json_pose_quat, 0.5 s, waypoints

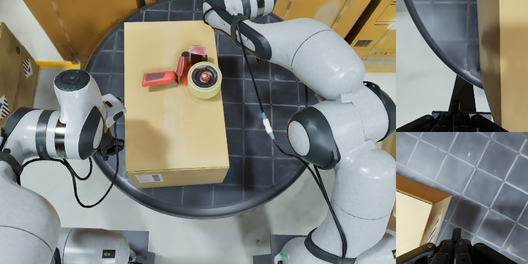R 699 -52 211, 7 3 -100, 43 -90 1, 1. L 263 294 211, -16 2 -99, 0 -100 -2, 0. Camera -15 32 1179, 35 0 -94, 3 -100 1
{"right": {"position": [0.699, -0.052, 0.211], "rotation": [0.005, -0.975, -0.219, -0.039], "gripper": 0.001}, "left": {"position": [0.263, 0.294, 0.211], "rotation": [0.012, -0.997, -0.002, 0.080], "gripper": 0.000}}

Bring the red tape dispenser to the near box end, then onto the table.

{"right": {"position": [0.660, -0.022, 0.318], "rotation": [0.006, -0.987, -0.155, -0.029], "gripper": 0.016}, "left": {"position": [0.287, 0.338, 0.270], "rotation": [-0.004, -0.999, -0.001, 0.053]}}
